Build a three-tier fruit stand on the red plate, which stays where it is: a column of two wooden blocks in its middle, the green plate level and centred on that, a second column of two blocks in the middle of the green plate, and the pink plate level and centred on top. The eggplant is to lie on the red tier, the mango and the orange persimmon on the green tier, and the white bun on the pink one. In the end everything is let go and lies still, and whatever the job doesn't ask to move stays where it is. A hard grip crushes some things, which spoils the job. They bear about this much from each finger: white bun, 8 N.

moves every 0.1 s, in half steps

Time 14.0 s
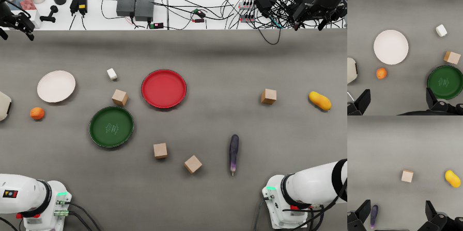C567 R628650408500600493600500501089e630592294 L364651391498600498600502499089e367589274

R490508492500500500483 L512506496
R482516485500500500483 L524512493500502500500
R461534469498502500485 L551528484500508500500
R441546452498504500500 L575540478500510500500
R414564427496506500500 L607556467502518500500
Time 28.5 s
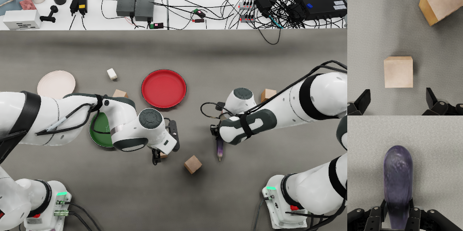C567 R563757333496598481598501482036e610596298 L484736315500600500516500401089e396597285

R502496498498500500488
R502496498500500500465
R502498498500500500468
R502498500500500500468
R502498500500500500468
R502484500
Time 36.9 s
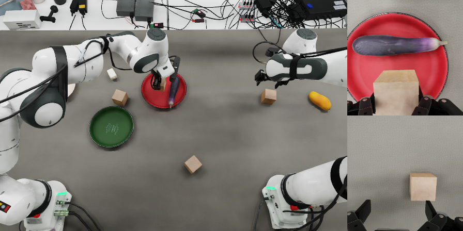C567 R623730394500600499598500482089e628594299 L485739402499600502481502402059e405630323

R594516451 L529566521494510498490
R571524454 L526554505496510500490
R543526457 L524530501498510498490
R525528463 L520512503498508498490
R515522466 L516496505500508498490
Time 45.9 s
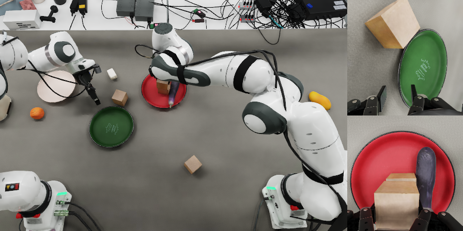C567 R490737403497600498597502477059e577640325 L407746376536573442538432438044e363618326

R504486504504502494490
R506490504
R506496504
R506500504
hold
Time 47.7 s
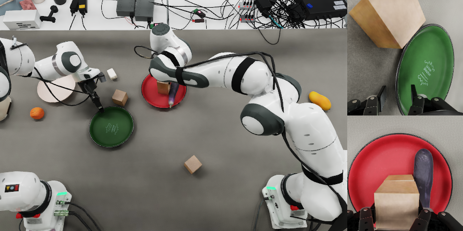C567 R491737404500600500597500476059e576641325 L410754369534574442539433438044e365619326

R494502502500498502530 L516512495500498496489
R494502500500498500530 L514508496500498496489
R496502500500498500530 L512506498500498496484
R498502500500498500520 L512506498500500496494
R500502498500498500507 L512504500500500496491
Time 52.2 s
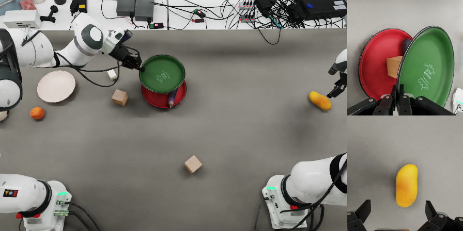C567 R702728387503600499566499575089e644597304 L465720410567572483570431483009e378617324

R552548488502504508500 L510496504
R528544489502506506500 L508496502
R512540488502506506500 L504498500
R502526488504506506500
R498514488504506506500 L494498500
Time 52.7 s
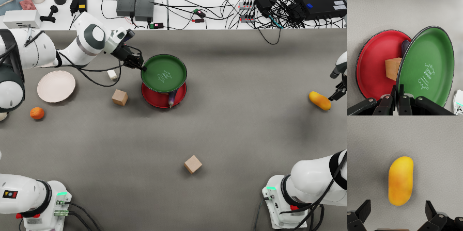C567 R708735387502600497565500576089e647600310 L467720411567573484571432483009e379617324

R496504488504508506500 L492498500
R496500488504508506500 L494498498
R496500488504508506500 L496498496
R496502488504508506500 L496498496
R496502486504506506500 L498498496
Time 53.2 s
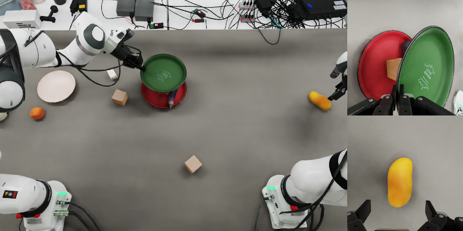C567 R708735387501600499567500575089e647601310 L467720411566573485571432483009e379617324

R499502484502504504500 L498498496
R497502484 L498498496
R494500488 L498498496
R494498494 L498500494
R494494498 L500500494
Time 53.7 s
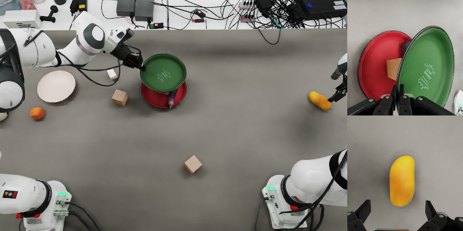C567 R708737386499600499568501574089e648600310 L467719411566574485572432483009e379617324

R496494500 L500500494
R496492500 L498500494
R496494500 L498500494
R496494500 L498500496
R496496500
hold
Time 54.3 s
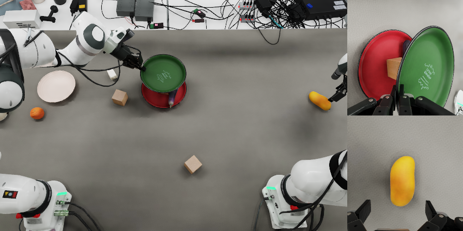C567 R707736385499600499568501574089e647600309 L467720411566574484572432483009e379617324

hold
hold
hold
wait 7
R504512504 L502512500
R504522508 L500522500
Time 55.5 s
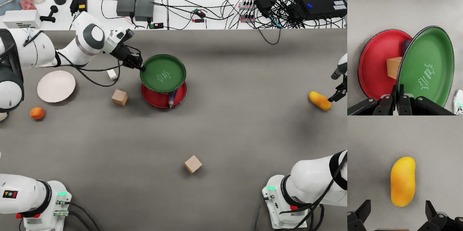C567 R707736385499600500567501574089e647600309 L466720410566573484572432484009e379617324

R503546516 L500528502
R503570522 L500530504
R499590524 L502526510
R497600522 L504522514
R497594520 L505518516
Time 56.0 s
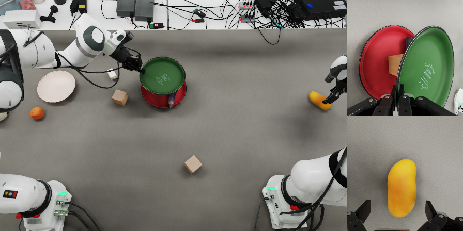C567 R706746387500600500568500573089e648604314 L466722408566574483572432485009e379617324

R497582518 L505518516
R501562518 L505516516
R503544518 L506516514
R507528518 L508510512
R507518518 L508504510
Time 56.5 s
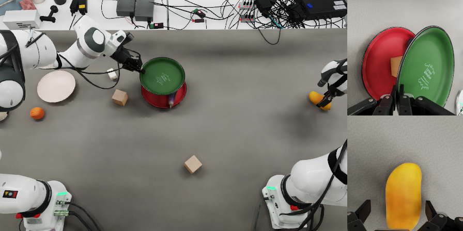C567 R704754387501600499568500574089e649608320 L466724410566574484572433484009e379618325

R509514516502500502490 L508498508
R507514516502500502490 L506498506
R507514516502500502481 L504498504500500500540
R506514514500500504490 L504498500500500500540
R508514512500500502485 L502498498500500500540
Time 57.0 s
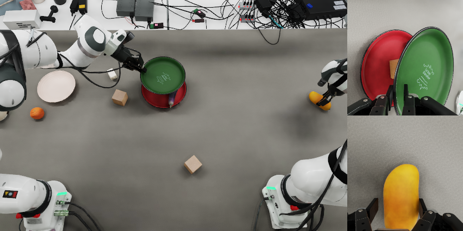C567 R705754388500600500568500573068e650608320 L466723411566573485571432483027e379619325

R508512508500500502494 L500502496500500500531
R504508504498500502488 L498504494498500502519
R500504502498500502493 L498506496498500502506
R496498502498500500482 L496506496
R494496500500500500487 L496504496
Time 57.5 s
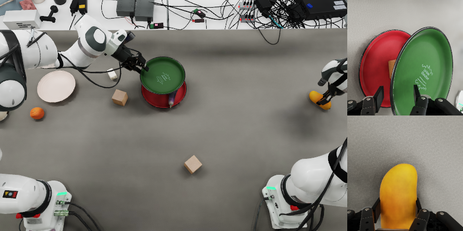C567 R706756389500600500568500573056e651610322 L467723411566573484571432483052e379619325

R494498496500500500460 L486494500
R496498496500500500460 L478482501
R496498496500500500460 L458464497
R496498496 L438446492
R496484496 L423444476502482508500
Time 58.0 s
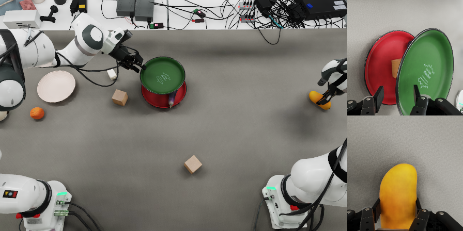C567 R706756389500600500568500574056e651609321 L463721412566574485572432484052e378617324

R496470496 L413450457503464518500
R478442497 L418468437501446528536
R462414497500502500490 L426480422499434534536
R416398499500508500490 L437488418497428538535
R378394494498512498490 L442494422495424538522
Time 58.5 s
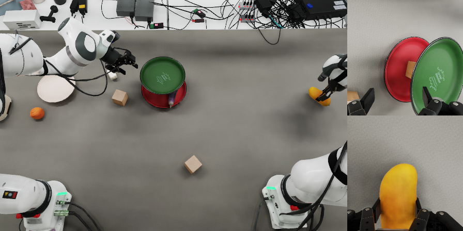C567 R700748392498600500569501572056e648606318 L452718407554584505583446510084e378604310

R342406487498516496490 L444498428493424538510
R323422480498520496490 L444500436491426538500
R319434476498522496490 L444502442487428536500
R323442474498524496490 L446502446485428534500
R327444476500528496490 L448504450483426529500
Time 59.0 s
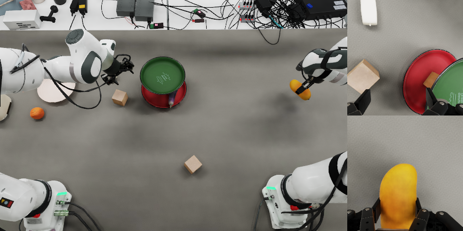C567 R666737395498600499578502562056e636597307 L445721397526595516579469553089e383598298

R331444481500530496490 L450508450481426527500
R330444483500532496490 L452516448477428525500
R332442485500532496490 L452522448475428525500
R334444487500532496490 L457534455473430521500
R338444489500534494490 L463544465473432519500
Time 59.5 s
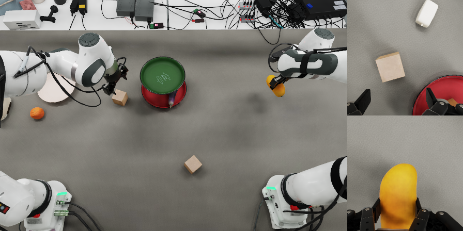C567 R630729395497600499589503545056e629593299 L438726388506600507549491587089e385598296

R340446491502536494490 L475552481480452513500
R342444495502536494490 L484560497488468512500
R344444501502536494490 L492554506494484508500
R344444507502536494490 L496544506498490506500
R346444511502536492490 L500524508500494504500
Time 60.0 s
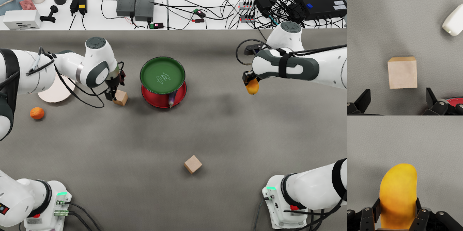C567 R595721394496600499597504523056e623593296 L435736385501600499534501594089e388601301

R343448515502536492490 L500510508502496502500
R343454519500536492490 L500500510
R341462525500534492490 L500498508
R339470531500534492490 L500498508
R337476535500532492490 L500498506
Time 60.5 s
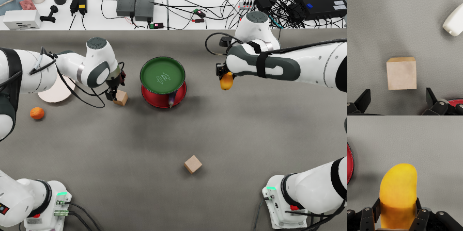C567 R562711393496600499600504501056e616595298 L435736386501600499534501594089e389601301

R333480537502530492490 L500500506
R331480539502528492490 L498500504
R333484541502526492490
R335486541502524492490
R345498541504522490490
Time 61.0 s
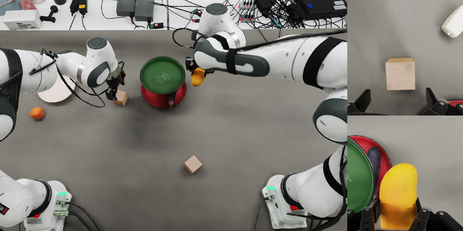C567 R529707395496600497599504484056e603602308 L435736387500600500533500594089e389601301

R355508541504518490490
R377526540506514492490
R397538541506510492490
R433550538506508492490
R461556535506506492490
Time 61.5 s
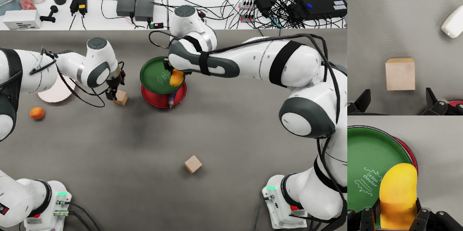C567 R508712396497600497598503479056e591613315 L435736387500600500533500594089e389601301

R483546531506504494490
R495534528508504494490
R497516526508504496490
R499502524510504496490
R499496524510504496490
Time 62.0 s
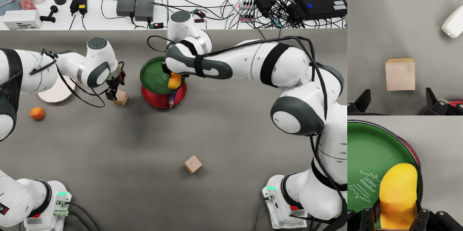C567 R506719397498600495598501478056e589618318 L435736387500600500533500594089e389601301

R499494526510504496490
R499496524510504496490
R499496524510502496490
R499498520508502496490
R498500512
R496502506
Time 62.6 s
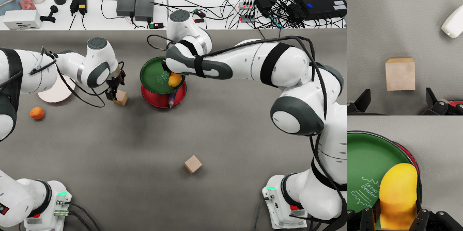C567 R507718400500600499597500477056e588618318 L435736387500600500533500594089e389601301

R494504502
R496504500
hold
hold
hold
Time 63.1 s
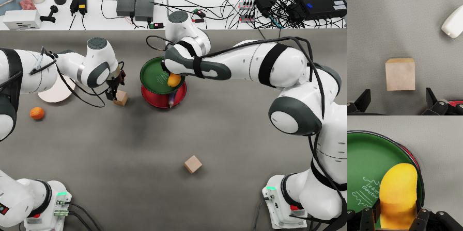C567 R506719400500600500597500477056e588619319 L435736387500600500533500594089e389602302

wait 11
R500506500 L500514504
R498512502 L500526506
R496518506 L496554510
R494524508 L492576512
R492526508 L488584510
R490524510 L486582506
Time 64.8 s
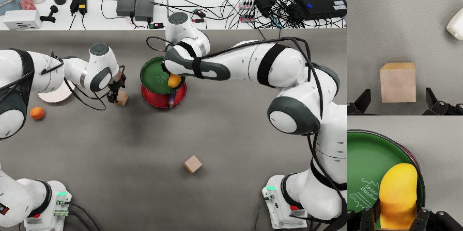C567 R506721400500600499597500477056e587620319 L434747387500600500532500595089e391605306

R492518510 L488562504
R492510508 L490542504
R492506508 L492520504
R494504508 L496504506
R494504506 L496496506500502498491
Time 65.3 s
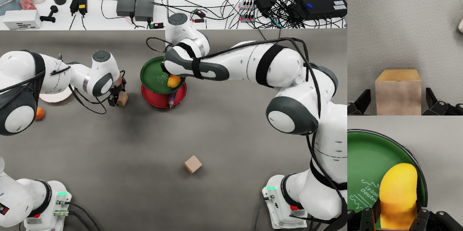C567 R506722401500600500597500476056e587621320 L433754387499600500532500595089e393609310

R494506506 L498496506500502498491
R496506504500500500522 L498496504500502498481
R498504502500500500522 L498496504498502498490
R498502502500500500522 L498496504498502498484
R500500500500500500515 L498496502498502498494
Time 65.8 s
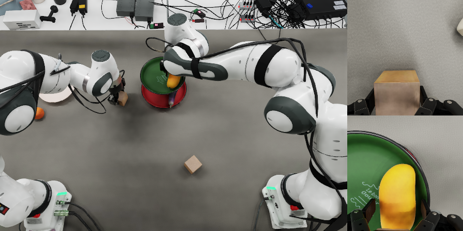C567 R505723402500600500597500476077e586622320 L432754388499600501532500595067e393609310

L500496500498502498488
L504498498498502498494
R502484498 L506498496498500498482
R502470498 L506498494498500500486
R502438496 L504498496498498500460
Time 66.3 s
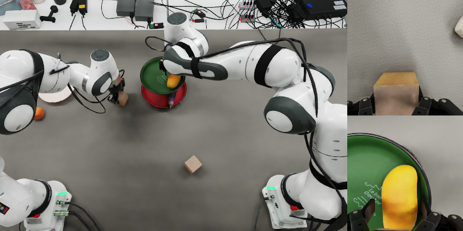C567 R504721403499600500597501476078e587621320 L432754388500600501533500594060e393609310

R506410488 L502498496498498500460
R520392447500492498511 L502484498498498500460
R533386405500484498511 L500470498
R549422353502474496509 L500438500
R564464312502466496500 L500408498
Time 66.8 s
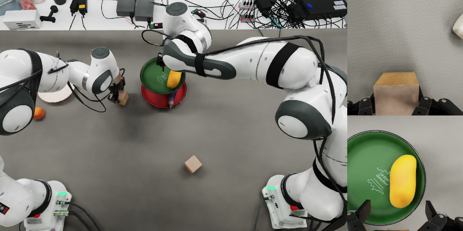C567 R503706394499600502599502483089e590613313 L433751389500600499533501594059e392607309

R577508292504458496500 L502366498
R585536289506452496500 L504338496502496500490
R591548291508448498500 L518320501502494500490
R592550297510446498500 L532314503502492500490
R592546301512446500500 L566332514502490502490
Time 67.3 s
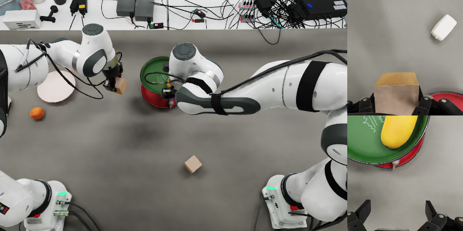C567 R509713360498600506599501514089e601598295 L436721390501600499533501595059e387599298

R592542305512444500500 L595354527502488502490
R592540309512446502500 L629400542502486502490
R592538313512446502500 L650438557502486504490
R592538321512450504500 L660488569502486504490
R591538329512454504500 L666526579500486506490
